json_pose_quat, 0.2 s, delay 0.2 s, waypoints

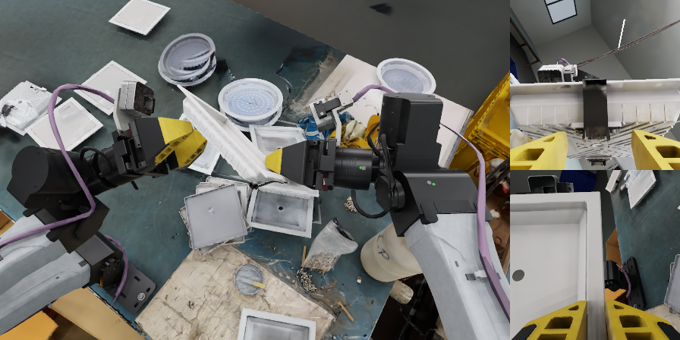R 284 98 298, -39 90 -21, 46 -1 -89, 12. L 233 200 349, 68 -63 36, -46 1 89, 43. Camera 95 1 689, 37 26 -89, 57 -82 0
{"right": {"position": [0.284, 0.098, 0.298], "rotation": [0.629, -0.711, -0.315, -0.008], "gripper": 0.012}, "left": {"position": [0.233, 0.200, 0.349], "rotation": [0.697, 0.545, 0.144, 0.442], "gripper": 0.043}}

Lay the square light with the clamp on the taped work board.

{"right": {"position": [0.283, 0.097, 0.298], "rotation": [0.629, -0.713, -0.309, -0.006], "gripper": 0.000}, "left": {"position": [0.211, 0.233, 0.329], "rotation": [0.697, 0.547, 0.146, 0.441]}}
